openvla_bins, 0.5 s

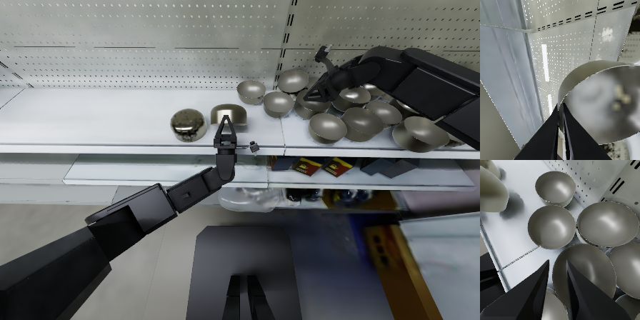R 240 -225 498, -50 6 86, 58 -72 39, 27. L -43 -129 446, 1 -99 -13, -2 -13 99, 6. Base. Camera 428, 0 -49 -87

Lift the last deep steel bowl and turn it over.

131 147 160 130 128 130 72 135 131 129 64 130 129 99 128 128 128
